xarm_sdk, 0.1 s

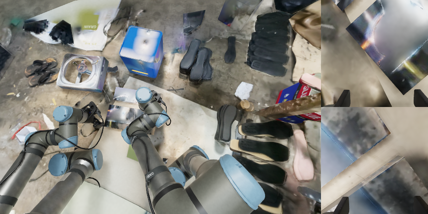R 355 -111 83, -6 5 -100, -65 -76 0, 87. L 278 210 81, 8 -8 -99, -70 -71 0, 87. Camera 190 -261 980, 22 8 -97, 11 -99 -5
right.set_servo_cartesian([354.9, -110.8, 82.7, 179.9, 4.4, -40.4])
right.set_gripper_position(845)
left.set_servo_cartesian([277.7, 209.5, 81.1, -179.9, -6.6, -44.8])
left.set_gripper_position(842)

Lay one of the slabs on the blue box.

right.set_servo_cartesian([351.7, -119.4, 79.8, 180.3, 4.8, -42.4])
right.set_gripper_position(848)
left.set_servo_cartesian([268.6, 201.8, 77.0, -179.9, -6.5, -45.5])
left.set_gripper_position(847)
